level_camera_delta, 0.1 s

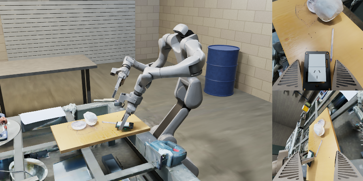R -159 663 1781, -29 51 -81, -25 78 58, 113. L -95 791 1516, -42 91 3, 8 0 100, 112. Camera 823, 0 34 94, 100 0 0

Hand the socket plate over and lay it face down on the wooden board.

R500500500500500500499 L499503500500500500460
